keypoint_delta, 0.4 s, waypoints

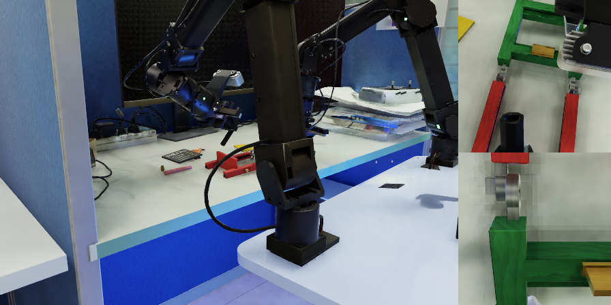R 161 238 891, -9 99 4, -57 -8 82, 13. L 5 162 833, 60 57 56, 69 -1 -73, 11. Camera 267, 0 26 97, 100 0 0

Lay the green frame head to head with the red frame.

R500505499490499510505501489 L500500500493500508507500492
